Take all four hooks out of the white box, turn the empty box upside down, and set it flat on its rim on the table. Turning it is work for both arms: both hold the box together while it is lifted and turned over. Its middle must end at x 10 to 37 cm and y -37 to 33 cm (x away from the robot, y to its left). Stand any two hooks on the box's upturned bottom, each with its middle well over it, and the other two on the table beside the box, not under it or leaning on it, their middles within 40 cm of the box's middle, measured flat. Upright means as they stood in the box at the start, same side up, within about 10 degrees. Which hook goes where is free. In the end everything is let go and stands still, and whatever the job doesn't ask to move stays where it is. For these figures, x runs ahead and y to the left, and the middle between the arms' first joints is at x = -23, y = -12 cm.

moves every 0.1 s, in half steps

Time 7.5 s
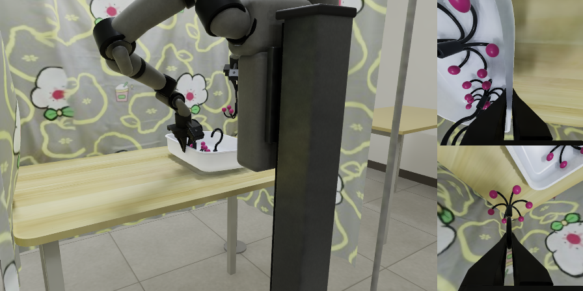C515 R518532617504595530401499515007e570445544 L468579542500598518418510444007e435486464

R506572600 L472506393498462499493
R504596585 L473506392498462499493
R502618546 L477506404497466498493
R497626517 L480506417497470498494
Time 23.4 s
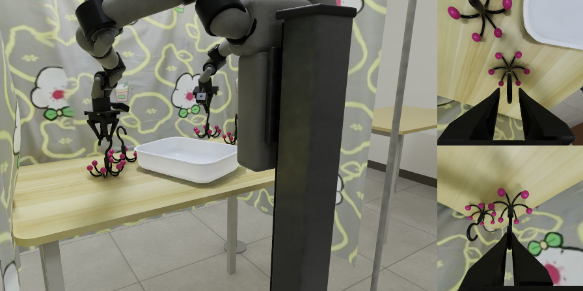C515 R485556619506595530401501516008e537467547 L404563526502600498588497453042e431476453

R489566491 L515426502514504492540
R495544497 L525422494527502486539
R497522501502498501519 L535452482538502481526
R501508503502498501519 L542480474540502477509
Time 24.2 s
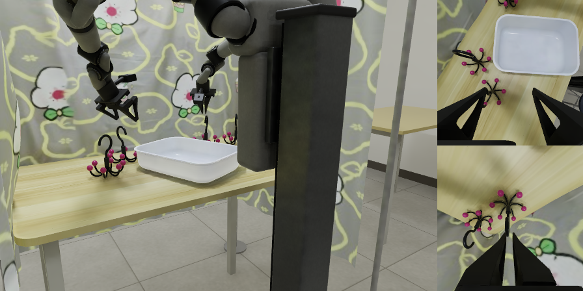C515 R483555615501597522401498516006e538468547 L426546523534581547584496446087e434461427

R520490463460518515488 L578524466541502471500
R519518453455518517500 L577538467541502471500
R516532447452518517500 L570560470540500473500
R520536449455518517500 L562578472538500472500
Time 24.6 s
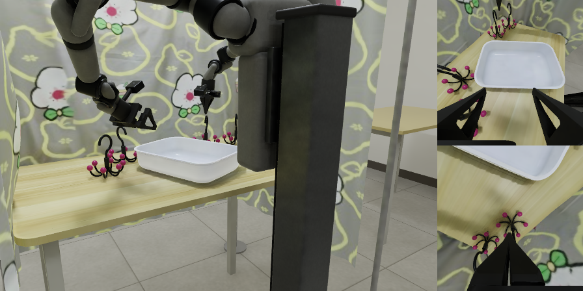C515 R484555606492600495404493528000e542469550 L440551518548558565582496443087e436463423

R522534453455520517500 L551586478534502476500
R520530452452520517500 L554584484531502477500
R517530449452518517500 L542566493523502481500
R520534449453518518500 L531552496517500487500
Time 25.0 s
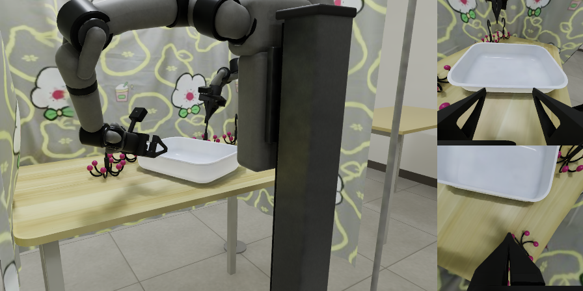C515 R487561595474589462411493544000e548478553 L450569513556535575581494442087e434483426

R520534449453520518500 L516524501510502495500
R520532449453520516500 L508506502
R516530447452518517500 L503498502
R515530446453518518500
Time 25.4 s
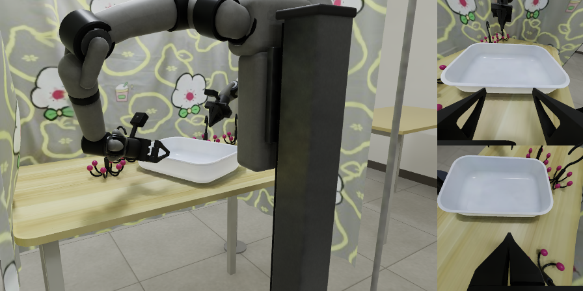C515 R489565584457567440418499557000e554488553 L451571513557532576581494442087e434487426

R518532448455516517500
R518532448455516517500
R514526455460516515500
R514526459465514511500
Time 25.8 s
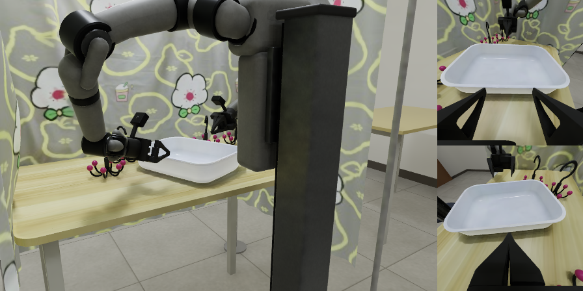C515 R491569575444544429424506564000e560497552 L451571514557532576581495441087e434488426

R510518473473510509500
R507512481480508506500
R505508489489504503500
R505506496
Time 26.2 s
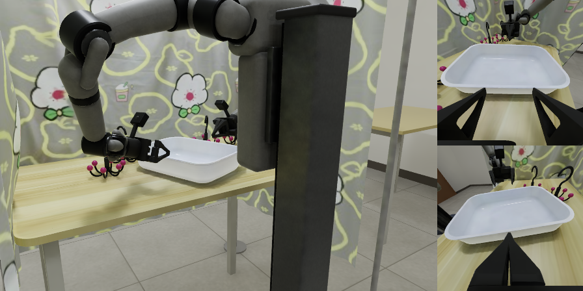C515 R492571571439530427426512566000e562503550 L451570514557532576581495441087e434488426

R502504501
hold
R504504500
R503504499
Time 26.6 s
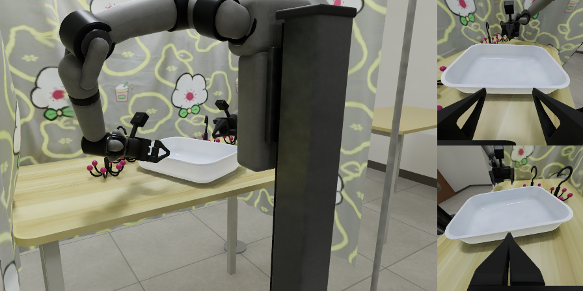C515 R492571571439530427427512567000e562503550 L451570514557532576581495441087e434488426

hold
hold
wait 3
R499516497500510500500 L501514498
R497534493500520500500 L499528497
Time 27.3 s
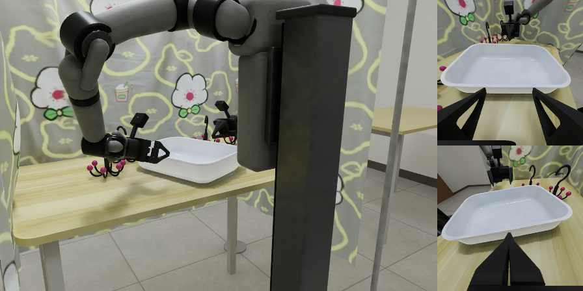C515 R492573571436531430429512570000e562504550 L450571514557532576581496441087e434489427

R499556486500522500500 L503546499
R499566486500522500500 L507558500
R491556480502518501500 L517554506
R484542473502512501500 L519540514
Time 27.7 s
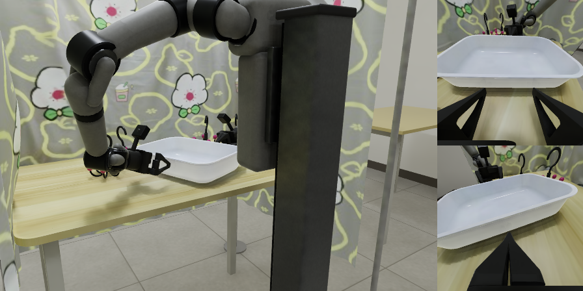C515 R492585569426531440441514580000e564509547 L452581515558532575580496440087e436497429

R481520474 L516522519
R480506479 L510512518
R483498482 L509508512498500499500
R485498482501498503500 L506502513
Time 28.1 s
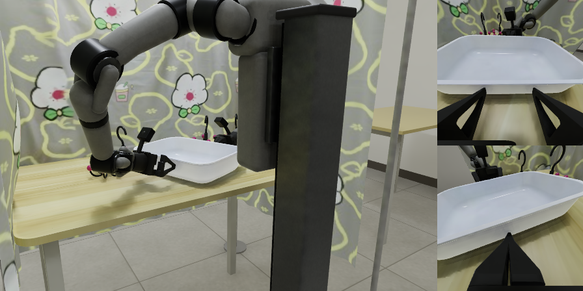C515 R489587565425531441442513581000e564510547 L455583517559530575579496439087e437501430

R485496479498496503500 L508498514503500499500
R478496470497492505500 L516494517504500498500
R472494462496490507500 L522488521506500494500
R467494451496488507500 L529484525509502494500
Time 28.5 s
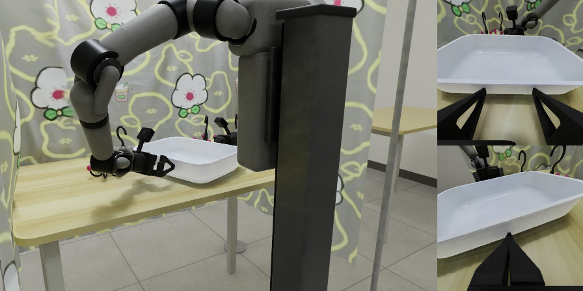C515 R489587565425530441442513581000e564510547 L454583518558531575580496440087e437501430

R467494454496488507500 L528484524508502495500
R467494454496488507500 L529484522506502494500
R468494452496488507500 L529484522506504494500
R468494452496488507500 L529484522507502493500
R467494454496488507500 L529486522507502493500
R468494452496488507500 L529486522507502493500
R468494452496488507500 L529484522506504494500
R468494452496488507500 L529484522506504494500
R468494452496488507500 L530486521507502493500
R468496452496488507500 L530486521507502493500
R468494452496488507500 L530486521507502493500
R468494452496488507500 L529484522506502494500
R465482455493488507500 L527464528507504500500
R460470454489488510500 L528446534509504505500
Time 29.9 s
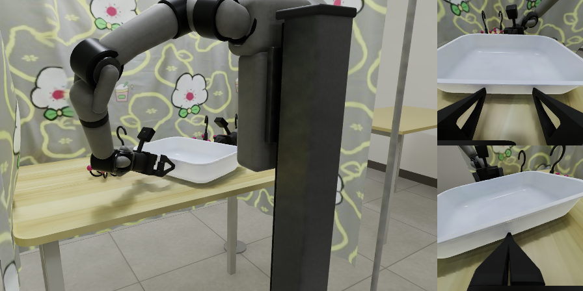C515 R489587565425530441443515581000e565510547 L454582518557533575580497440087e436498430

R455442463484488511500 L523410540512506515500
R451422470482486515500 L518386544514506523500
R445402478478486517500 L515364552516510531500
R442396483475488518500 L515356552517510537500
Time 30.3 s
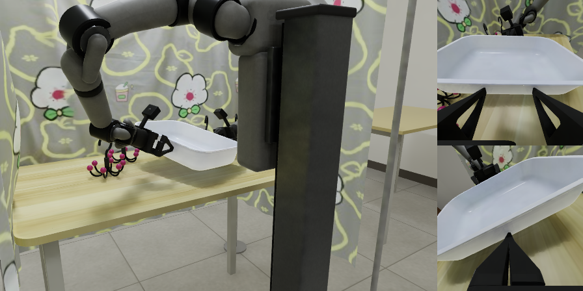C515 R487576569423521439444523579000e568506549 L453564523552542575577516438087e433483428

R441402485477488519500 L515364552519512542500
R440408487477488519500 L519376549520516543500
R441414485478488517500 L521390546521518541500
R441412485480488518500 L523398540523518540500
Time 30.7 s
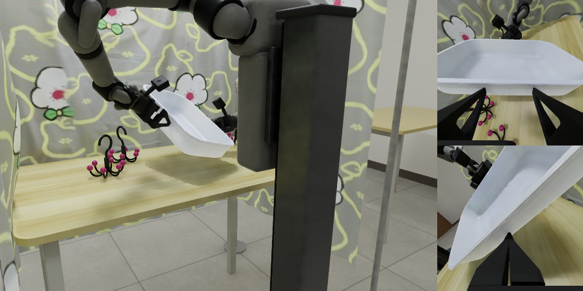C515 R484564574421509439444533576000e568503550 L452543531544550575560546434087e434467426

R442408488482488517500 L522404537524518538500
R444408489486488515500 L523412535523522535500
R446412488489488514500 L524422534524524534500
R451412488490488513500 L525428532523526531500
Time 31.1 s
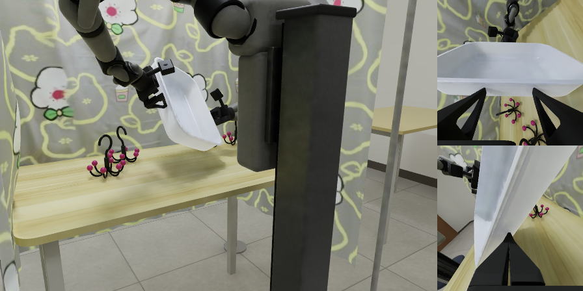C515 R481554579420502440445539574000e567499552 L451527537540551576534569436087e436460425

R456418487491488511500 L530436528524528529500
R459422486494488510500 L535442526525532527500
R463430487495488509500 L539454524525534525500
R463432487496488507500 L539462521524536522500
